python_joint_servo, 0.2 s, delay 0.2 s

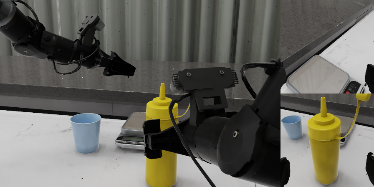R joints 86 83 -11 66 -63 -21, 197 -77 146, 85 45 -26, 47 -88 2, 100. L joints -5 99 -59 83 -43 -66, 434 104 201, 59 -72 -37, -77 -64 1, 100. Camera -270 -129 336, 93 24 -27, 25 -97 0
right.servo_j([1.493, 1.457, -0.194, 1.149, -1.105, -0.367])
right.gripper.move(0.100)
left.servo_j([-0.095, 1.730, -1.021, 1.452, -0.742, -1.147])
left.gripper.move(0.100)

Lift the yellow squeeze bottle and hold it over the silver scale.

right.servo_j([1.269, 1.616, -0.283, 0.890, -1.057, -0.256])
